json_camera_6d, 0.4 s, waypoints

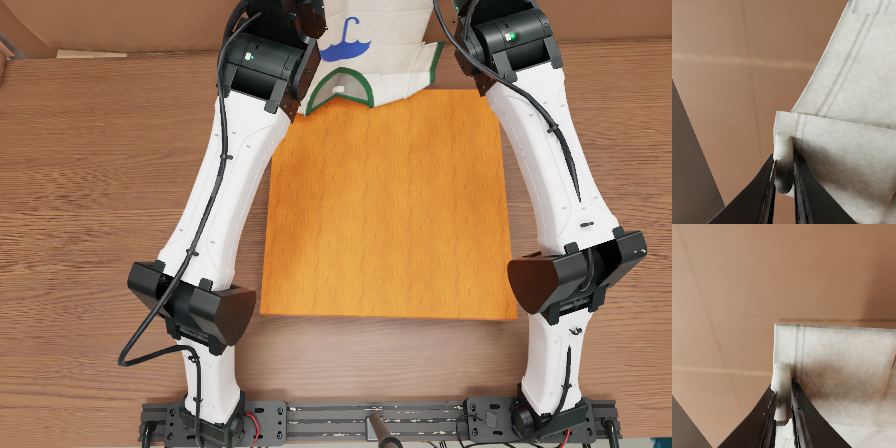R 123 -407 560, -17 -95 28, 2 28 96, 11. L -60 -381 514, -12 -97 20, 3 19 98, 11. Camera 888, -4 -33 -94
{"right": {"position": [0.123, -0.407, 0.560], "rotation": [0.985, -0.170, 0.030, 0.019, 0.278, 0.960], "gripper": 0.011}, "left": {"position": [-0.060, -0.381, 0.514], "rotation": [0.993, -0.119, -0.006, 0.029, 0.194, 0.981], "gripper": 0.011}}

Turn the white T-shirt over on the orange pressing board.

{"right": {"position": [0.132, -0.409, 0.522], "rotation": [0.986, -0.169, 0.004, 0.029, 0.191, 0.981], "gripper": 0.000}, "left": {"position": [-0.057, -0.389, 0.525], "rotation": [0.994, -0.105, 0.014, 0.007, 0.195, 0.981], "gripper": 0.000}}
